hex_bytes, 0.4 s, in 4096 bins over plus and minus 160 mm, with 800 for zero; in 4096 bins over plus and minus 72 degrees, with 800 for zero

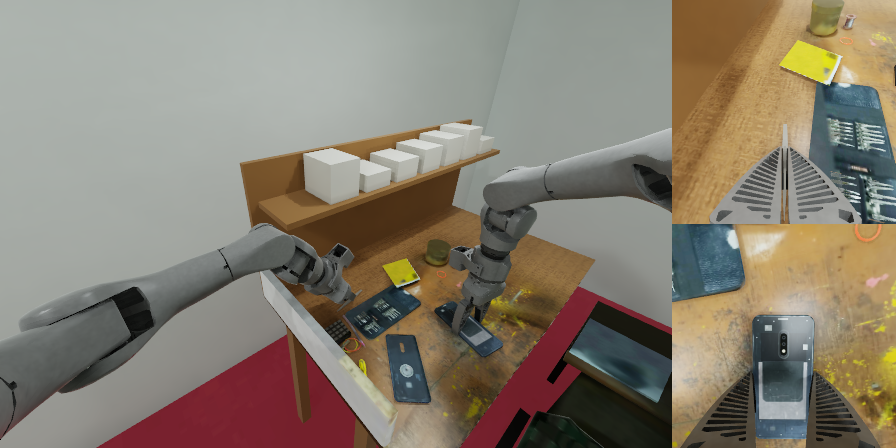R 358 603 503, 0 100 0, 89 0 45, 75. L 46 600 603, 39 79 48, 75 2 -66, 5. Base. Camera 618, 0 50 87, 100 0 0

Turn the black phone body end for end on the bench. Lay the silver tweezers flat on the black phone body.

8087F570D804802801B5A8947F67468018007FEFFF800800800
